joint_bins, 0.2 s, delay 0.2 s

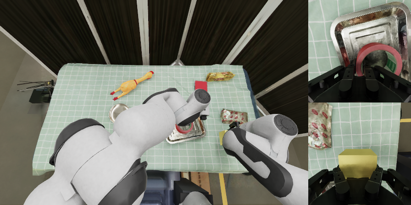R joints -13 -11 -12 -160 -6 149 25, 347 -406 123, 1 -1 -100, -100 -1 0, 58. L joints -31 37 -13 -106 13 142 -7, 468 -187 35, 0 0 -100, -100 -1 0, 14. Camera 228 -4 853, 37 1 -93, 6 -100 1

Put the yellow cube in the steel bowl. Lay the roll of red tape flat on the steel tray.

128 128 128 128 127 128 128 52 129 129 127 130 127 126 129 132
